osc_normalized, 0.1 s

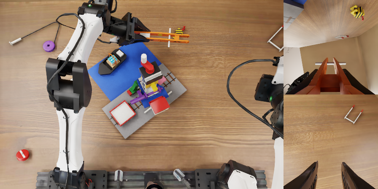R 284 -348 240, 70 -20 -68, -20 -98 8, 32. L 491 10 148, -1 -88 -47, 98 -10 16, 27. Camera 29 21 890, 31 1 -95, -1 -100 -1

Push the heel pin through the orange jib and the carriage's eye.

[0.020, 0.003, -0.004, -0.010, -0.004, 0.023, 0.31, -0.001, -0.002, 0.002, -0.006, 0.024, 0.007, 1.00]
